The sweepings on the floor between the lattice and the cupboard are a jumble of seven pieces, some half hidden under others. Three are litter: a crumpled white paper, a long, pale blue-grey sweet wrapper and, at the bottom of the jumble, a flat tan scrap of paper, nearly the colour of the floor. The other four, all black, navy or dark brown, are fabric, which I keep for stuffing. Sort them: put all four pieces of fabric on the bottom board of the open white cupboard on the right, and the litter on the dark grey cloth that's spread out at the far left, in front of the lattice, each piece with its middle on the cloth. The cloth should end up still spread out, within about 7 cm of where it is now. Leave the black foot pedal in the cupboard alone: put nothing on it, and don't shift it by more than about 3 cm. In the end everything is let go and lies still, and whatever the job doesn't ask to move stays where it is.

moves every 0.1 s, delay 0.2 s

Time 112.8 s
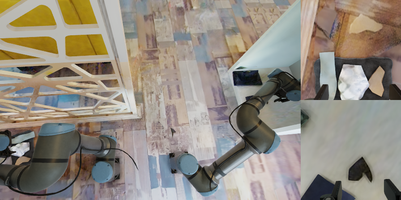C570 R742775359500600500577500437062 L297760265500600500536500407087

R446471511499500499500
R436470507
R429470502
R426474496
R427480491
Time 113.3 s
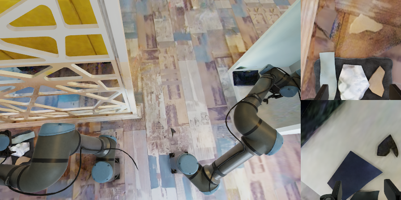C570 R718764362500600499577499437062 L297760265500600500536500407087

R431484487
R441488485500500499500
R454492486
R471495491
R487498496
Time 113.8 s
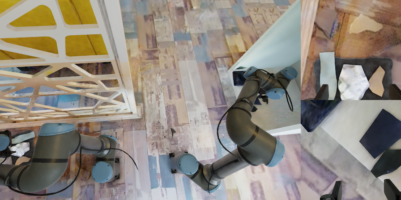C570 R689757356501600499577498437062 L297760265500600500536500407087

R496499500
hold
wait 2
R494499502
R478498508500498500500
R453498516500495500500
